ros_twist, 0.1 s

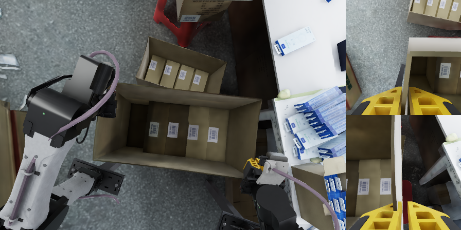R 267 -147 260, 65 13 -75, 22 -98 3, 5. L 288 309 263, 21 11 -97, 26 -97 -5, 5. Camera 271 122 848, 7 -1 -100, 34 -94 4

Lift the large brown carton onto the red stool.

right_twist: {linear: {x: -0.004, y: -0.147, z: -0.014}, angular: {x: 0.06, y: 0.02, z: 0.03}}
right_gripper: {position: 0.000}
left_twist: {linear: {x: -0.004, y: -0.152, z: -0.009}, angular: {x: 0.06, y: -0.05, z: 0.02}}
left_gripper: {position: 0.000}
